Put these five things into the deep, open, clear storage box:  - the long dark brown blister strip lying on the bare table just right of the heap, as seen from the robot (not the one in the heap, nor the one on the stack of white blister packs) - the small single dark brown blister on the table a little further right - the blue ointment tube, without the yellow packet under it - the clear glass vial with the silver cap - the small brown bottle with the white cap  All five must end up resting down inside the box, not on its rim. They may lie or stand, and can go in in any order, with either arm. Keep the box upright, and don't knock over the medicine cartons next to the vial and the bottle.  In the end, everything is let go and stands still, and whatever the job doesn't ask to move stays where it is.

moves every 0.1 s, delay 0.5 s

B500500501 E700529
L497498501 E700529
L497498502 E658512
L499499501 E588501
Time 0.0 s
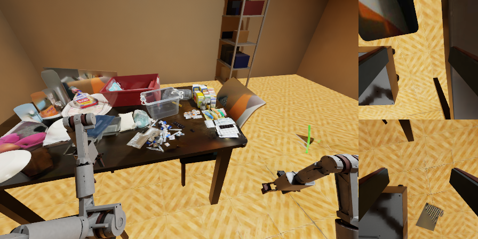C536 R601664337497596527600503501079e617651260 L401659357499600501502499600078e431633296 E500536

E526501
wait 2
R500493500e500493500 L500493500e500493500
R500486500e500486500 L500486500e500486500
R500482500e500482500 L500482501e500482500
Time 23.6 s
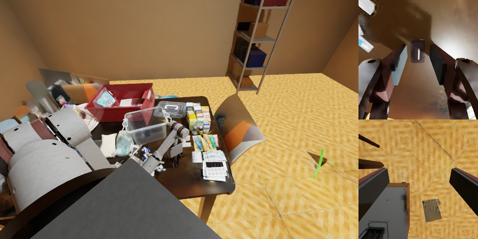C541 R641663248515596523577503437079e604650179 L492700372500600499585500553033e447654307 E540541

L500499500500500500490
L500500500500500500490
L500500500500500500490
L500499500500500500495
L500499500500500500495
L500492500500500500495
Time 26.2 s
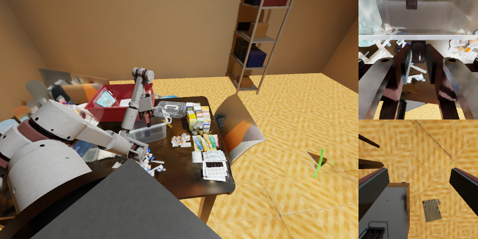C541 R641663248515596523577503437079e604650179 L452654412501600499595500532019e435635355 E540541

L497500503
hold
hold
L499513498
L497526497
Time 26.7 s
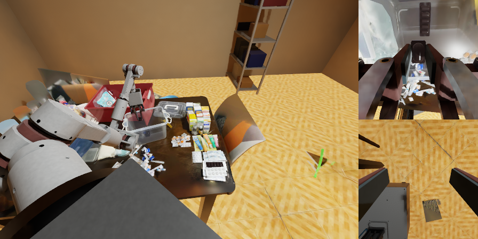C541 R641663248515596523577503437079e604650179 L435655429500600499596500528019e423629363 E540541

L496542494499499500500
L496551494
L496554493
L496551494
L497545495
L498539496
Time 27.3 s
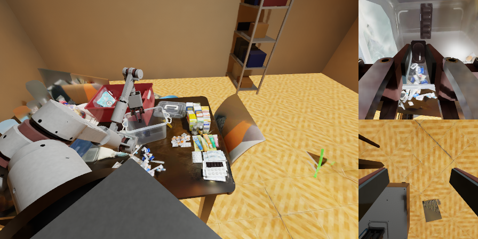C541 R641663248515596523577503437079e604650179 L433660430500600500596500528019e422631361 E540541

L499531497
L500526498
L500518499
L500513498
L500506499499500500514
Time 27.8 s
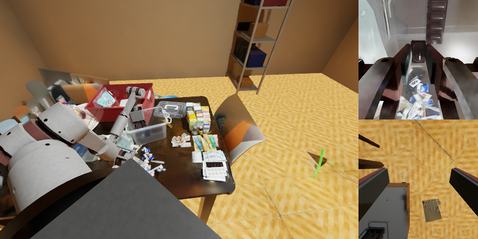C541 R641663248515596523577503437079e604650179 L432688428501600500596499529019e419639349 E540541

L500501499499501500511
L500499501500501500508
hold
hold
hold
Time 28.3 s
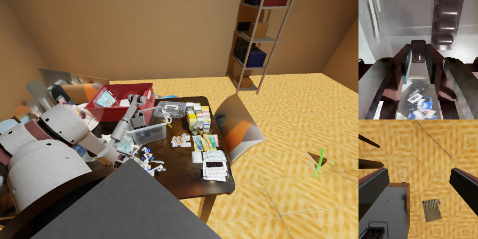C541 R641663248515596523577503437079e604650179 L431699427501600499595500530020e419641345 E540541

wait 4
L500490500
L500480500
L500466501
L500456501
L501444502
L502437502
L512437501
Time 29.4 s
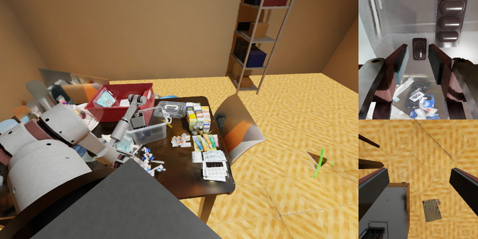C541 R641663248515596523577503437079e604650179 L431698426500600498596500529029e419641345 E540541

L521439499
L538452496
L551464494
L560482490501500499500
L564494490
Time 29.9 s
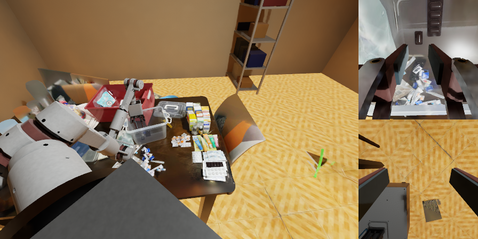C541 R641663248515596523577503437079e604650179 L432670426500600497596501528029e422635355 E540541

L565503488
L565506488
L564509487500499500500
L564508487
L565508487
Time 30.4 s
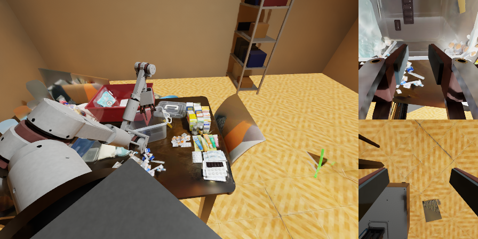C541 R641663248515596523577503436079e604650179 L455652423500600499596500529029e437629362 E540541

L564507487
L563510487e540492485
L563513487500499500500e538491485
L559521487
L554528489
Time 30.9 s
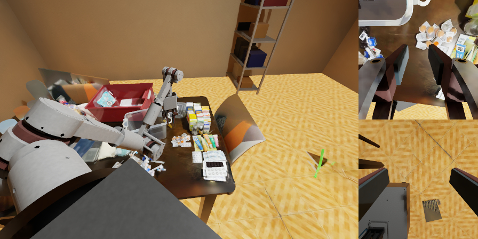C541 R641663248515596523577503436079e604650179 L488656417500600499595500531029e458629357 E540541

L540534491
L527536493
L513532496
L505527497
L501514499
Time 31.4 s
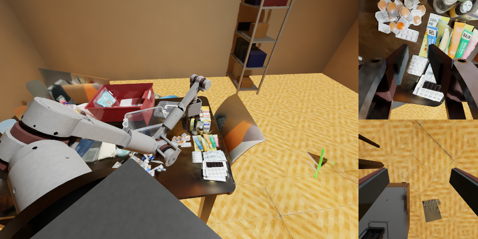C541 R641663248515596523577503436079e604650179 L520665411500600499595500532029e474626350 E540541

L500504499e495501503
Le496500504
hold
hold
hold
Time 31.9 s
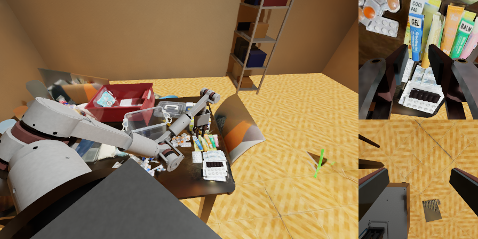C541 R641663248515596523577503436079e604650179 L531680409500600499595500531029e478627347 E540541

L498510500
L496521500500502500500
L495527499500503500500
L494530499499503500500
L496524499
L498516499
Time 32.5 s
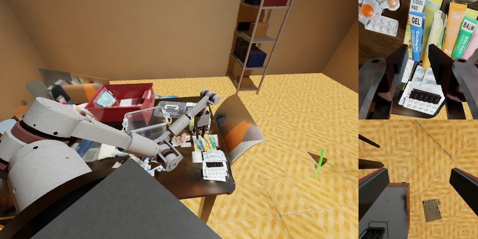C541 R641663248515596523577503436079e604650179 L531681409500600499595500531029e477627347 E540541

L499511499
L499509500
L500508500
L500508500e494501503
L499505500e495500504
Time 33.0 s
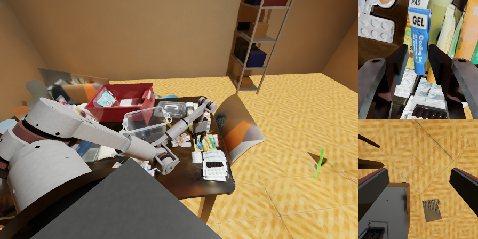C541 R641663248515596523577503436079e604650179 L529694409501600499596500528029e473631345 E540541

hold
hold
hold
hold
L500499500500500501495
